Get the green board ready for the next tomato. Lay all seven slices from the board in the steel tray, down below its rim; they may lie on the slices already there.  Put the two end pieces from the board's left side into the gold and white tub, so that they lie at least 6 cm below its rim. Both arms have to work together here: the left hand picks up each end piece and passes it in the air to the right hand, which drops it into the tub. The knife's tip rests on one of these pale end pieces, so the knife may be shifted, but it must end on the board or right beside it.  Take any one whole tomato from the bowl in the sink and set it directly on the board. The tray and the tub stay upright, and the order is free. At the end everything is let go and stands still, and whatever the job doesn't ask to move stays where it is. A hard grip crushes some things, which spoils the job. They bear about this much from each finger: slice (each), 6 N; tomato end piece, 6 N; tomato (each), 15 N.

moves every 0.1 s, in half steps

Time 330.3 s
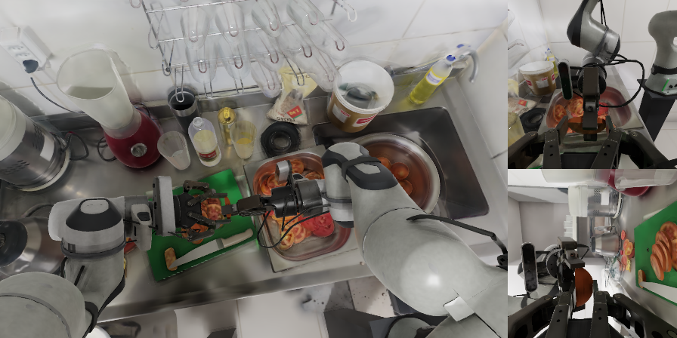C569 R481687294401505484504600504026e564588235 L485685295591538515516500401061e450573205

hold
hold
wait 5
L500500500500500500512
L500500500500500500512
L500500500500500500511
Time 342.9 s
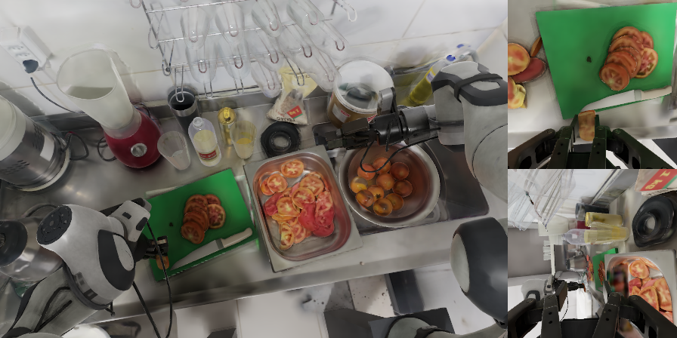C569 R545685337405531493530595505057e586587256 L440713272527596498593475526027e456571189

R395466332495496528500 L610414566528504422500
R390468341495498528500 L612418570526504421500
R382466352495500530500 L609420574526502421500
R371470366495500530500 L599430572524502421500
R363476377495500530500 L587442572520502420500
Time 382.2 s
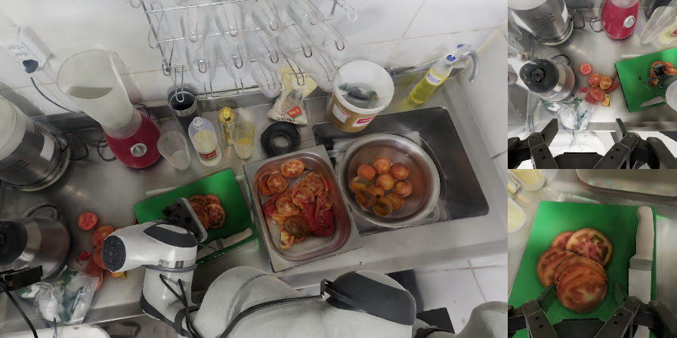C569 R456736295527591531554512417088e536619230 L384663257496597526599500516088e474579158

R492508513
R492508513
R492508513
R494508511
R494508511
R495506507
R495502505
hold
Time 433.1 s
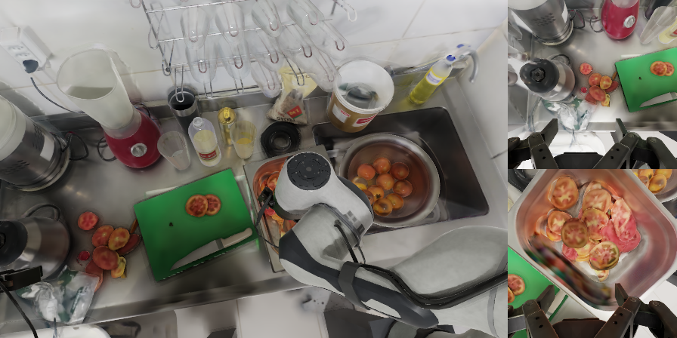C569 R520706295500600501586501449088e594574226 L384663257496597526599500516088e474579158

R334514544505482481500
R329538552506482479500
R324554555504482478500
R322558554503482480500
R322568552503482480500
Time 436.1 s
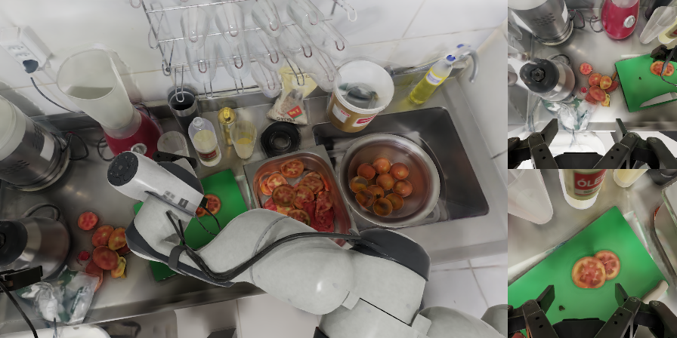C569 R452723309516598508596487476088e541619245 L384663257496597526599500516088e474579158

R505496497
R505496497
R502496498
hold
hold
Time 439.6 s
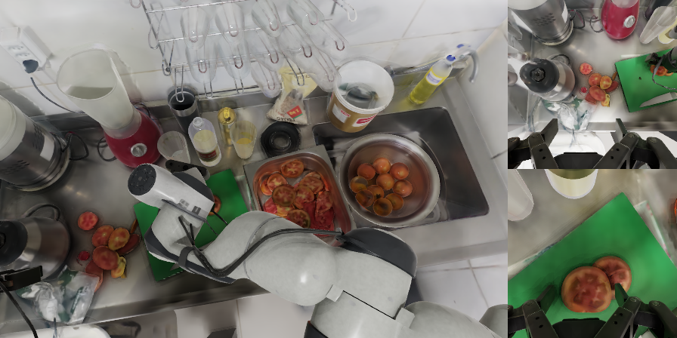C569 R455740311516598509595487473088e539624246 L384663257496597526599500516088e474579158

R502500498498500502483
R502500498498500502483
R500500498498500502483
R501500496
R499500494
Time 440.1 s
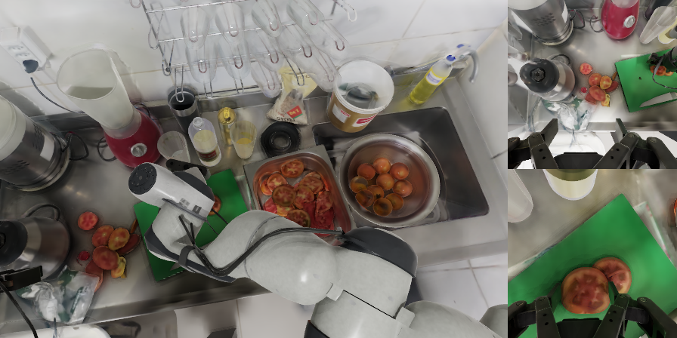C569 R456740311516598509595487473071e540624246 L384663257496597526599500516088e474579158

R499500494
R499500494
R499500494
R499500494
R499500494
R499500494
R501476496
R503452496
R514426498
R527408499
R561392500
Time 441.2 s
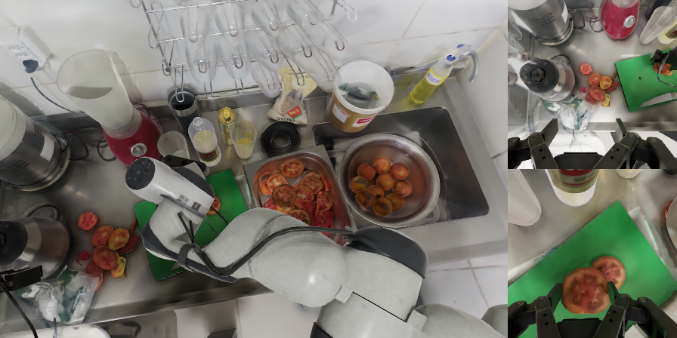C569 R455734311514599509596488473071e541620246 L384663257496597526599500516088e474579158

R591382502
R625382503
R649384506
R669406507500500500500
R681426509499500506500
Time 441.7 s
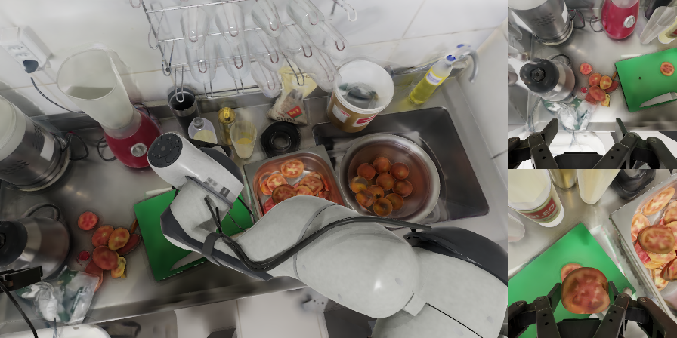C569 R475713313514599506596488473071e556598243 L384663257496597526599500516088e474579158

R687454510498500512500
R691474509498500514500
R688486504495500515500
R682490501493502517500
R658512501493502517500
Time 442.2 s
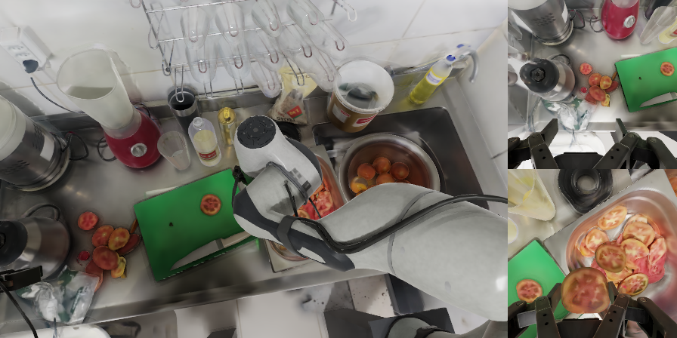C569 R509710316506600501596495473071e575583239 L384663257496597526599500516088e474579158

R635534503495502515500
R595564504498500510500
R562588505501500506500
R530596505
R510598512
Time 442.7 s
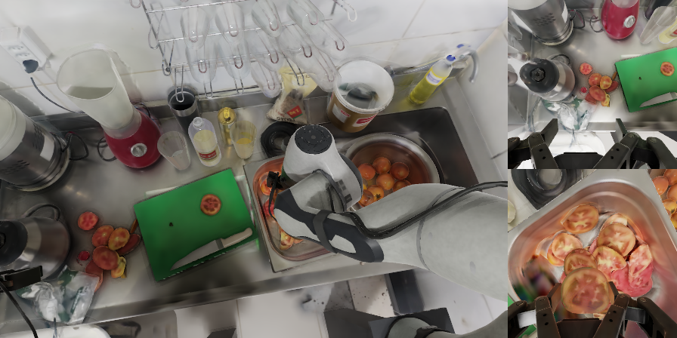C569 R527722314500600499596500473071e581581240 L384663257496597526599500516088e474579158

R499572518
R492544521
R490520523
R486502522
R486496524
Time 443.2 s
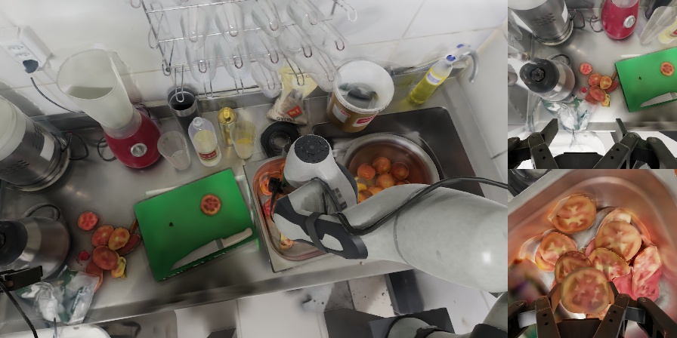C569 R528730314501600499596499473071e577583243 L384663257496597526599500516088e474579158

R486498524
R488500520
R494504513
R497508508
R498508502
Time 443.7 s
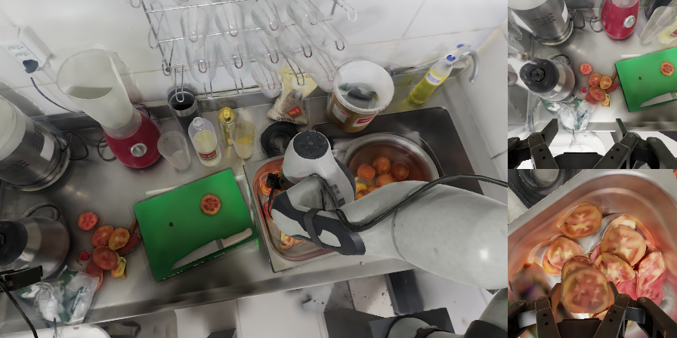C569 R526729317500600500596500473071e577584243 L384663257496597526599500516088e474579158

R500506500
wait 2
R500496498
R500496498
R500496498
R500496498
R500496498
R500496498
R500496498
R500496498
R500496498
R500496498
R500496498
R500496498
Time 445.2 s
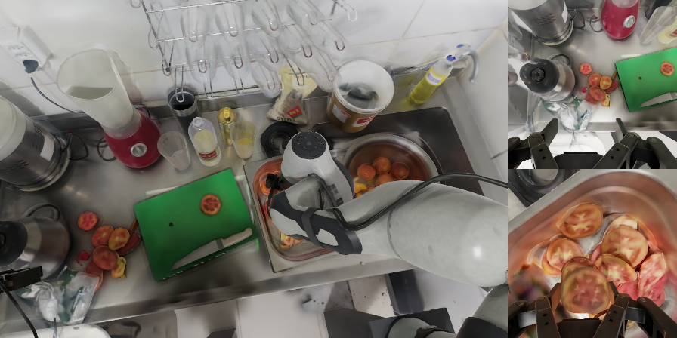C569 R526730317500600500596500473071e576585244 L384663257496597526599500516088e474579158

R500496498500500500517
R500496498500500500517
R500496498500500500517
R502498498500500500505
R503500496
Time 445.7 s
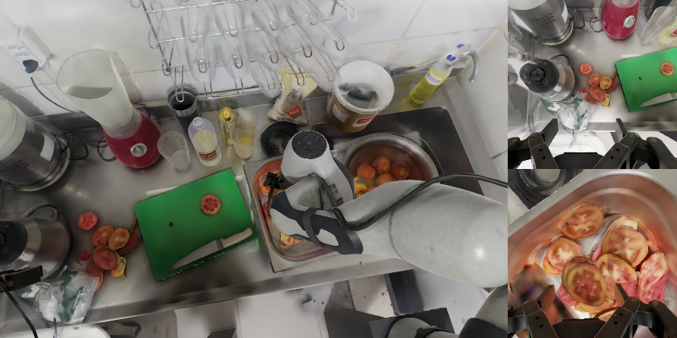C569 R526729317500600500596500473088e576584244 L384663257496597526599500516088e474579158

R503500496
R503502496
R503502496
R503502496
R503502496
hold
R498470498
R494440497
R474396496
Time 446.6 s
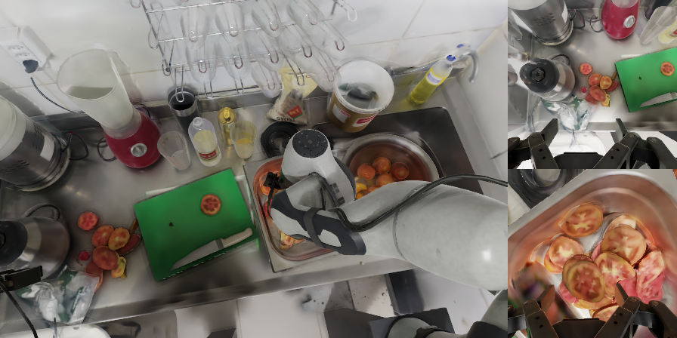C569 R526728316500600499596500473088e577584243 L384663257496597526599500516088e474579158

R456362494502498498500
R414376493503496496500
R379404493505496497500
R350454496505496495500
R334496500503496492500
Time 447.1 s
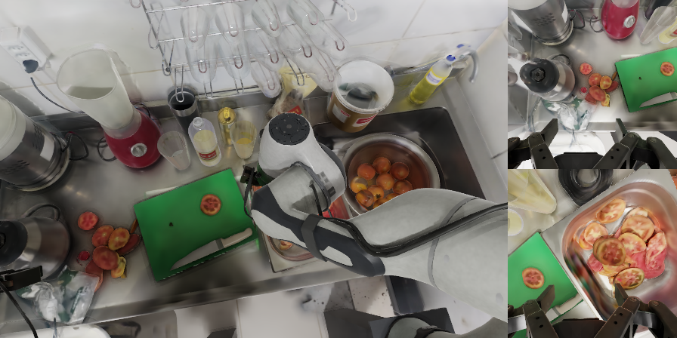C569 R507705311496600498597504476088e581580236 L384663257496597526599500516088e474579158

R326530506504496490500
R321554516504496490500
R328584521504496490500
R336604522504496490500
R366612523504496490500
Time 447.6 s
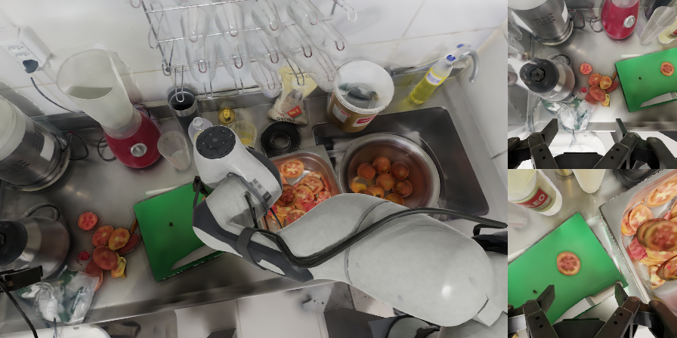C569 R477711307497600499598503480088e565590241 L384663257496597526599500516088e474579158

R392612524503498492500
R432582527503500494500
R461552526
R477526525
R486512520
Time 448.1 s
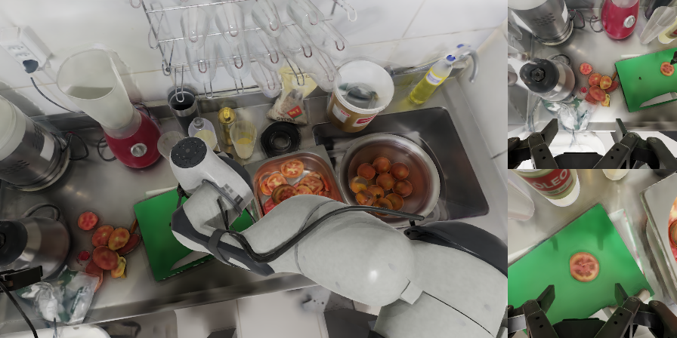C569 R467722309499600499598501482088e554600245 L384663257496597526599500516088e474579158

R491510519
R495514515
R496516513
R498518514
R498514512
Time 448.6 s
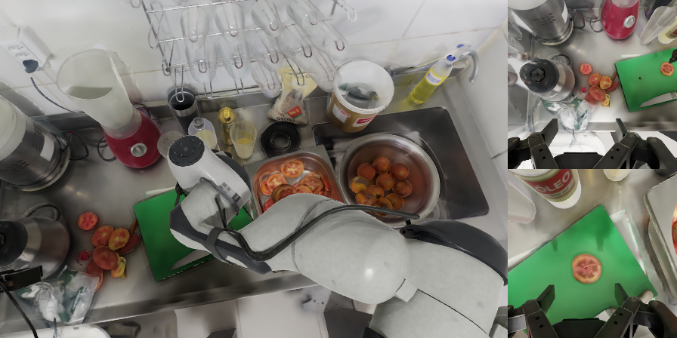C569 R466722309499600499598501481088e554601245 L384663257496597526599500516088e474579158

R501508508
R503500507
R504494503
R504492501
R502494498
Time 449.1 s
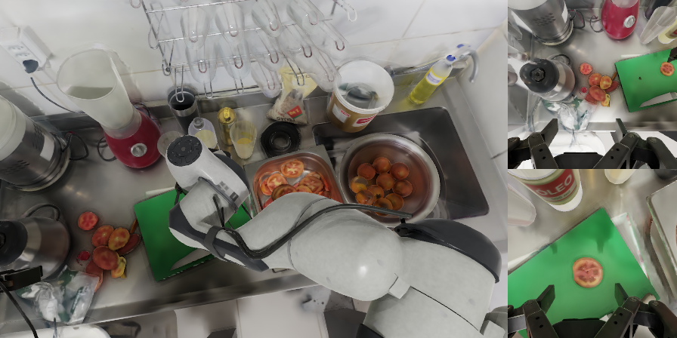C569 R466724311500600500598500481088e553603246 L384663257496597526599500516088e474579158

R503496496
R503496494
R503496494
R503496494
R503496494
R503496494
R503496494
R505496495
R505498497
R505498497
R504500499
hold
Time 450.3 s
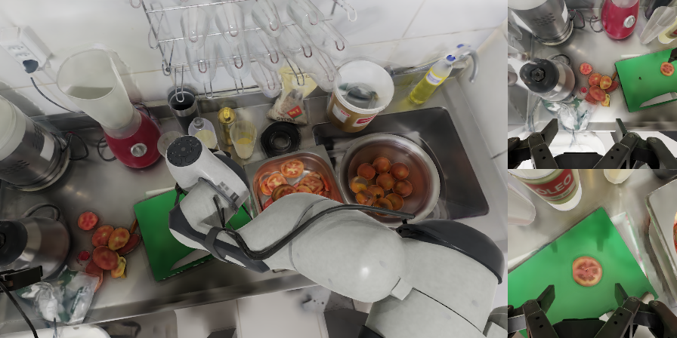C569 R466723311500600500598500481088e553602246 L384663257496597526599500516088e474579158

hold
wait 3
R500524502
R500546502
R498570502
R493586505
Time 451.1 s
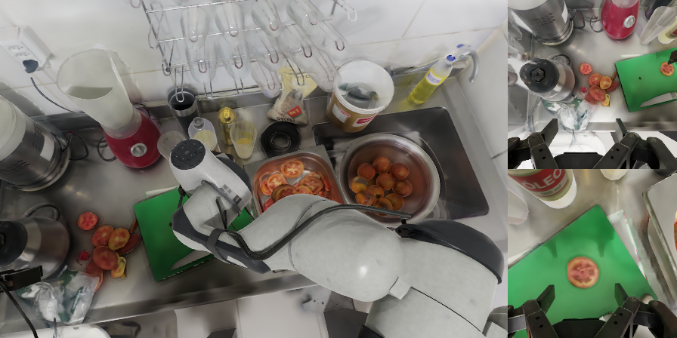C569 R468726310501600500598499481088e553603246 L384663257496597526599500516088e474579158

R489596506
R484600507
R483576507
R479550506
R477526506
